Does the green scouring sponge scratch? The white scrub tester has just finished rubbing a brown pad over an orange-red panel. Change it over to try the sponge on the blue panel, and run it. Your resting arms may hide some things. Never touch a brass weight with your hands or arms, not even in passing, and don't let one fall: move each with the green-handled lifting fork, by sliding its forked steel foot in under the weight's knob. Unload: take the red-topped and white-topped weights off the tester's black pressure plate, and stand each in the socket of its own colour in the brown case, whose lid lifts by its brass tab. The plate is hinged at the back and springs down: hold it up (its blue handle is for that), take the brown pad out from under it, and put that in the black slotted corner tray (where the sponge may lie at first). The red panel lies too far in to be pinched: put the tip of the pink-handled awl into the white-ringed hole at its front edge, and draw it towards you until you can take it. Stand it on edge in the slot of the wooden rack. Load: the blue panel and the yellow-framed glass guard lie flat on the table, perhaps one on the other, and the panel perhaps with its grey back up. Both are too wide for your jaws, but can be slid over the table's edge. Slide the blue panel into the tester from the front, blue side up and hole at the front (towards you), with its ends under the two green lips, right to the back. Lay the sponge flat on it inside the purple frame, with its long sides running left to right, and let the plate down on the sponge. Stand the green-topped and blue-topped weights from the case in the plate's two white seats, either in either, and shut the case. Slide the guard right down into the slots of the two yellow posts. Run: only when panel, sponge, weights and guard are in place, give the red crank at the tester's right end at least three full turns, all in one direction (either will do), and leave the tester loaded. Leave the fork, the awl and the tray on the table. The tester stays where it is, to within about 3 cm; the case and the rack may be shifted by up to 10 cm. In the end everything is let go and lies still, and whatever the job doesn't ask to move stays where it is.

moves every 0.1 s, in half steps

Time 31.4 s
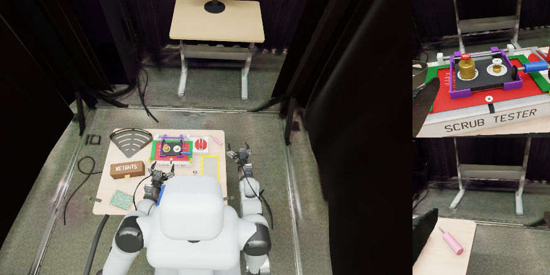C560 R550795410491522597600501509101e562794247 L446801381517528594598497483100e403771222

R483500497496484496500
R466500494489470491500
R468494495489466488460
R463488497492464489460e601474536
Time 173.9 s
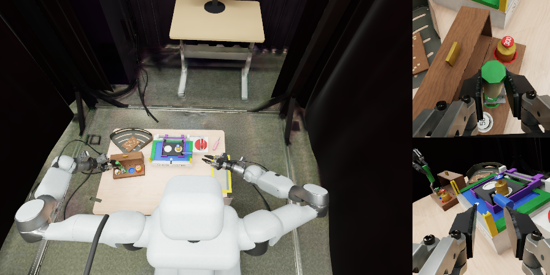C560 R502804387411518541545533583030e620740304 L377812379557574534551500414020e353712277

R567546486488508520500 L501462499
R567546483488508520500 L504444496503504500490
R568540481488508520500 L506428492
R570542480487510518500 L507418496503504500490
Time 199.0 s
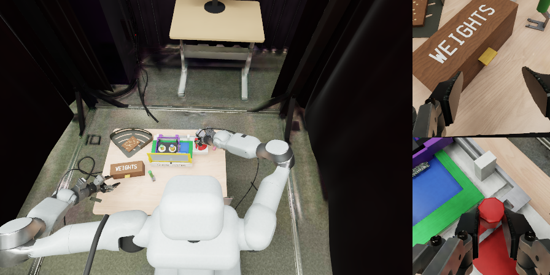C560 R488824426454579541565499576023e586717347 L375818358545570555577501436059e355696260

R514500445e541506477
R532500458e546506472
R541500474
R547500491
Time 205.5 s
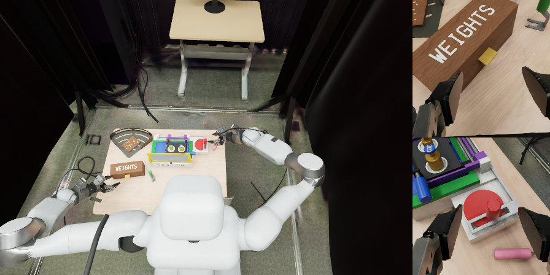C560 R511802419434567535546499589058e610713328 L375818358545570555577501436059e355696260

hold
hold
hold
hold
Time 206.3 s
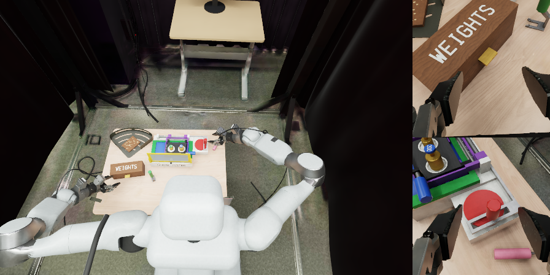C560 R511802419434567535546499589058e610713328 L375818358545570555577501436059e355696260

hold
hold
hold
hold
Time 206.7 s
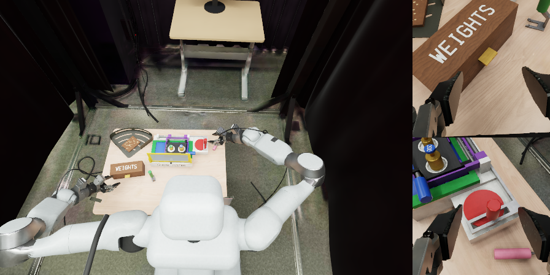C560 R511802419434567535546499589058e610713328 L375818358545570555577501436059e355696260

done
